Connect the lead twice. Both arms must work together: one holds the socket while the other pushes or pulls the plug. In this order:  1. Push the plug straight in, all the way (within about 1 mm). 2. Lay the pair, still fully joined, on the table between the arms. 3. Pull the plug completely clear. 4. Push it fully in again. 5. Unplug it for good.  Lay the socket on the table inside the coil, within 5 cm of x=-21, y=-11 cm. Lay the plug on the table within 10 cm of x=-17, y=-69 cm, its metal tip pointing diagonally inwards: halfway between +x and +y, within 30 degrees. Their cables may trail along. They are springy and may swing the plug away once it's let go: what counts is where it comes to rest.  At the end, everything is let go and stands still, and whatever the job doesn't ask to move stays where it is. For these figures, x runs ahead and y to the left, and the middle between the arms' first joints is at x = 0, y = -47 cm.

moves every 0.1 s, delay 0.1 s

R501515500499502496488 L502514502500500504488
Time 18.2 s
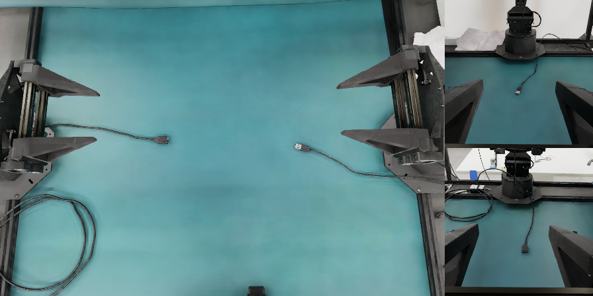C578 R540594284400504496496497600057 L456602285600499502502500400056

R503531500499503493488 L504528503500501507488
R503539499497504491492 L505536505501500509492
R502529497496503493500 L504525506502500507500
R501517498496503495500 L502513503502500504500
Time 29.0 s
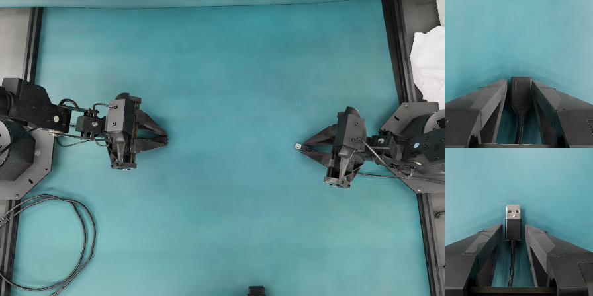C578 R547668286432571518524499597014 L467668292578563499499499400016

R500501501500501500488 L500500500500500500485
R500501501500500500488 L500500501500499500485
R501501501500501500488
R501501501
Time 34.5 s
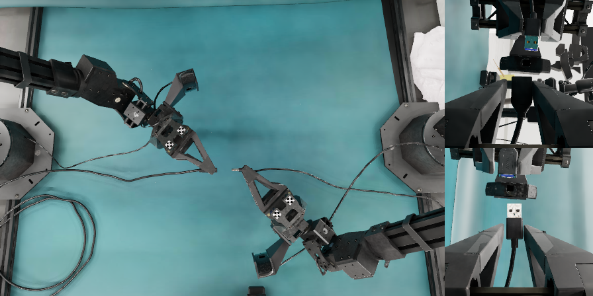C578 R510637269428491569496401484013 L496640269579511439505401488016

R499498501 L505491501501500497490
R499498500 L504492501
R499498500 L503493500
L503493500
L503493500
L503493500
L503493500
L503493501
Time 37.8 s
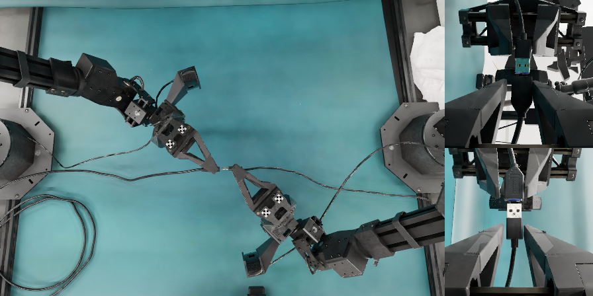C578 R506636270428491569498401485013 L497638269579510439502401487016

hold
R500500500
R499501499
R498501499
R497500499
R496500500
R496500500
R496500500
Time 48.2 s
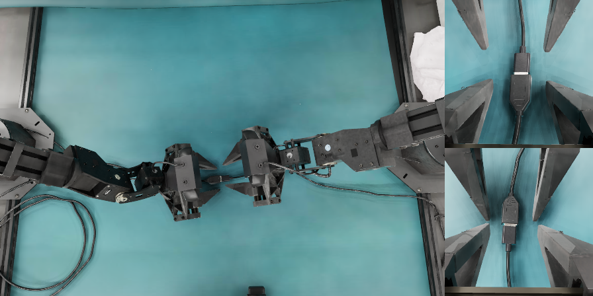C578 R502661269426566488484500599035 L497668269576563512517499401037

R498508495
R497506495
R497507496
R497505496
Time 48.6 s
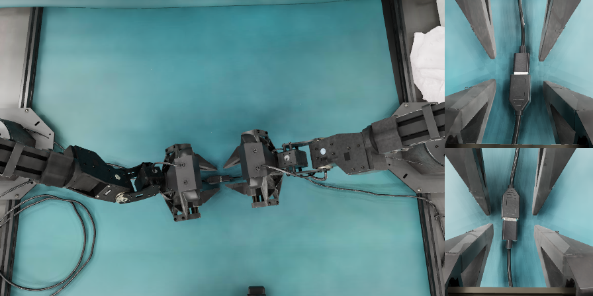C578 R502665269426567489485500599031 L497668269576564513517499401035

R497504496 L500501500500500500465
R497504496 L500501500500500500465
R497503496 L499501500500500500479
R497503496 L499501500500500500484
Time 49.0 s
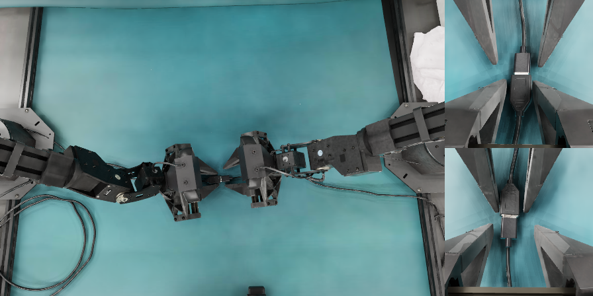C578 R502668269426567489485499599031 L497668269576564513517499401017

R497501496 L499501500500500500484
R497499497 L499502500500500500484
R498499496 L499502500
R498498496
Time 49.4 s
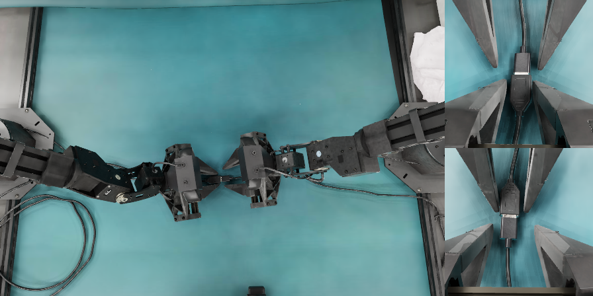C578 R502668269426566489485499599031 L497668269576563513517499401017

R498498497 L498502500
R498498497 L498502500
R498498497
R498498497 L498502500
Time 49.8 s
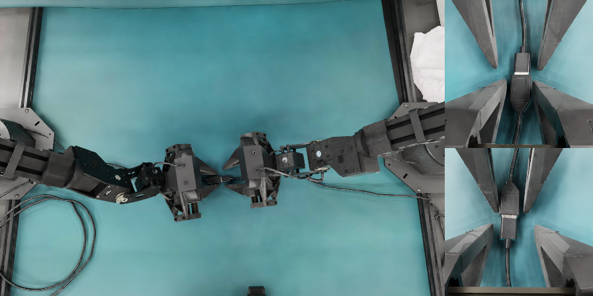C578 R502668269426566489484499599031 L497668269577563513517499401017

R498499497 L498502500
R498498497
R498499497
R499499498
R499499498
R499499498
R499499498
R499499498
R498499499
R498499499
hold
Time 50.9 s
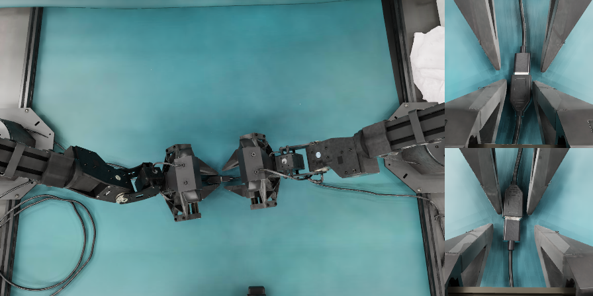C578 R502668268426566489484499599031 L497668269577563513517499401017

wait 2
R500500499500503500495
R501501499500505500495
R501501498499504500471
R501501500499503500474
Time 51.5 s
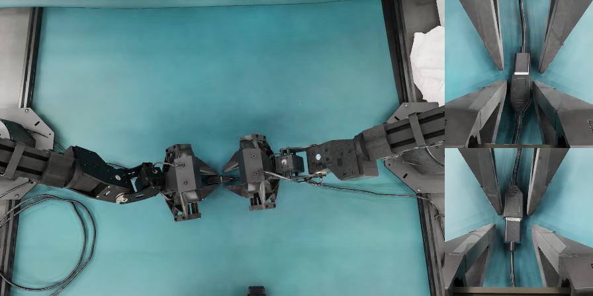C578 R502668268426566491487499599021 L497668269577563513517499401017

R500500501500501500486
R501500501500501500488
R501500501500501500488
R501500501500501500488
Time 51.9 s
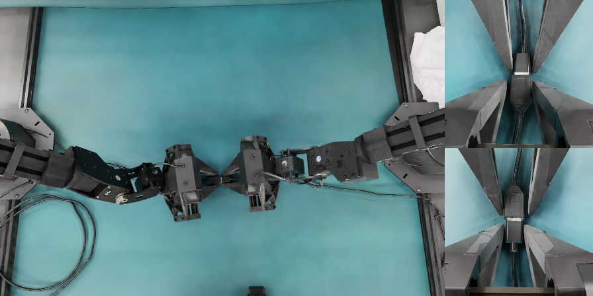C578 R502668267425566491488499599014 L497668269577563512517499401017

hold
hold
hold
hold
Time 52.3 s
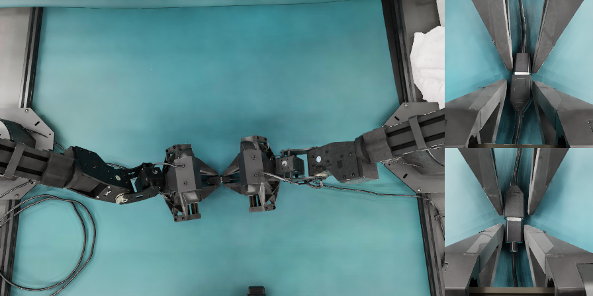C578 R502668267425566492488499599014 L497668269577563512517499401017

R501489501 L500489500
R501478501 L500478500
R502480501 L499480500499500501490
R505489501499500499490 L499488499
R508497502 L497497500
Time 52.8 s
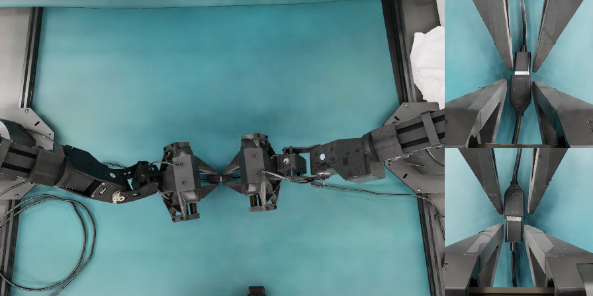C578 R502664268425566492488498599014 L496663269576564513517500401017

R510499502500500497490 L497499499499500501490
R511500503 L495501499
R513502503 L494502499499500503490
R510500502500499498490 L497498499
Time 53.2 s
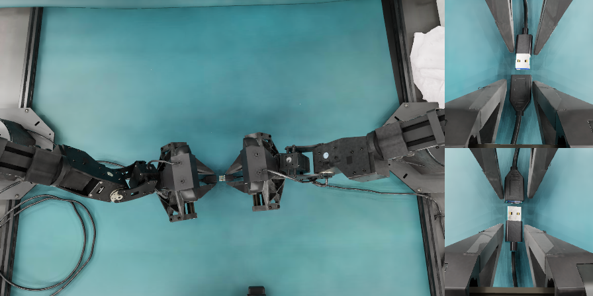C578 R504664268427568492489499599014 L494665269574566512517499401017

R508499502 L499496500500500500490
R506496502500500501490 L502492499
R505495503 L504489499501501496490
R504493503500501503490 L505487499501501494490
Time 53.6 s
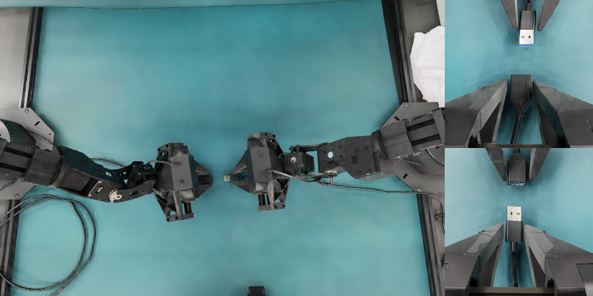C578 R506665268428569492487499599014 L492666269572568512517499402017

R503493502499500504490 L506485500501501493490
R502494502500500503490 L506486500501501494490
R502495501 L506487500500501496490
R501496501 L506488499500500496490
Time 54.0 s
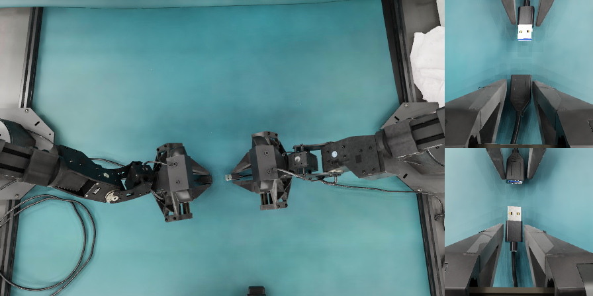C578 R507664268426567492488499599014 L492666269574566512517500401017

R501497501 L506488500500500497490
R502497501 L506489500500500497490
R502497501 L506489500500500497490
R502497501 L506488500500500496490
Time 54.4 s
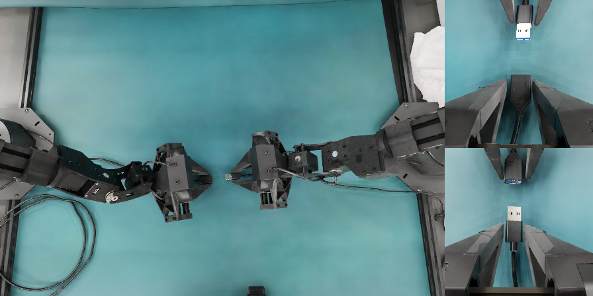C578 R507664269426567492488499599014 L492666269574566512517499401017

R501498501 L506488500500500496490
R501498501 L506488500500501497490
R501498500 L506488500500501497490
R501498500 L506489500500500496490
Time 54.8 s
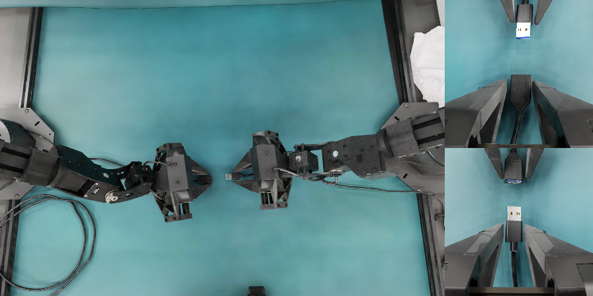C578 R507663269426567492488499599014 L492666269574566512517499401017

R501498501 L507489500501500496490
R501498501 L506489501501500497490
R500497501 L506490500
R500497501 L506490499500500497490
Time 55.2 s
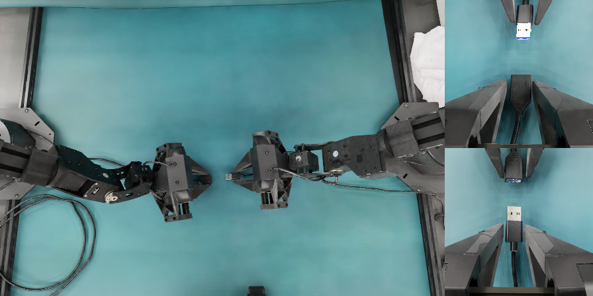C578 R507663269426567492488499599014 L492665269574566513517500401017

R500498500 L506489499500500497490
R500498500 L506489499500501497490
R500498501 L507489500500501496490
R500498501 L507489500500501496490
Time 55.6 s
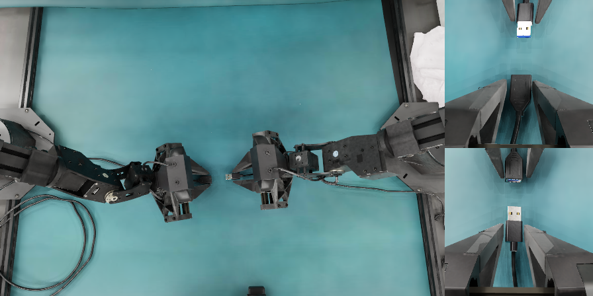C578 R507663269426567492488499599014 L492666269574566512517500401017

R500498500 L506489501500500497490
R500498500 L506490501
R500498501 L506490501
R500498501 L506489500500500497490
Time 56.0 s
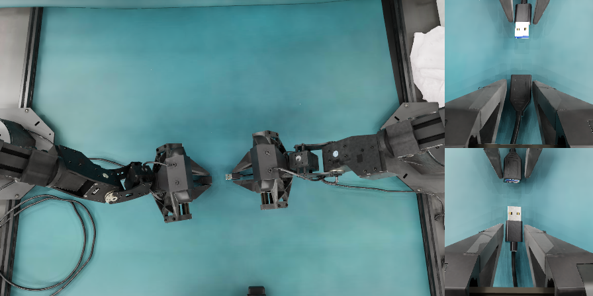C578 R507663269426567492488499599014 L492666269574566512517499401017

R500498501 L506489500500500497490
R500498500 L507489501500500497490
R497498499 L507489501500500497490
R494499499 L507489501500500496490
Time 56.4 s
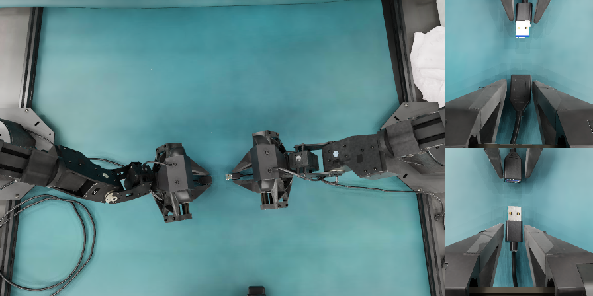C578 R507663269426567492488499599014 L492666269574566512517499401017

R494498499 L507488500501500496490
R493499498 L507489500501500497490
R492501499 L506489500501500497490
R491502499 L507489499500501496490
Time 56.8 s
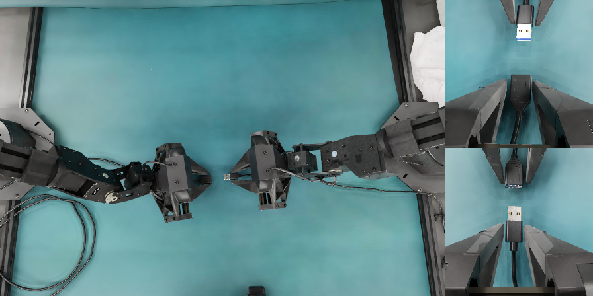C578 R505662268425566492488499599014 L492666269574566513517500402017

R491501498 L507489499500501496490
R492501498 L507489500500501497490
R492502499 L506490501500500497490
R494502499 L506489501500500497490
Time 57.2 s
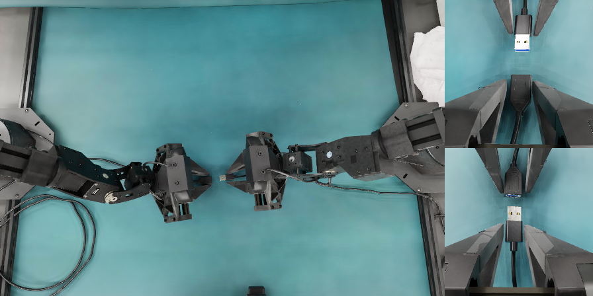C578 R503662268425566492488499599014 L492666268574566512516499401017

R496502499 L506489501500500497490
R497502500 L506489501500500497490
R497502500 L507489501500500497490
R497502499 L507489501501500497490
R498501500 L507489500501500496490
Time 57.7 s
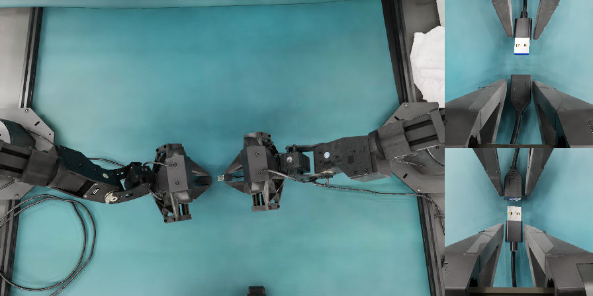C578 R503663268426566492488499599014 L492666268574566512517499401017

R498501500 L507488501500500496490
R498501500 L507489501500500496490
R498501500 L506489500500500497490
R498501500 L506490501500500497490
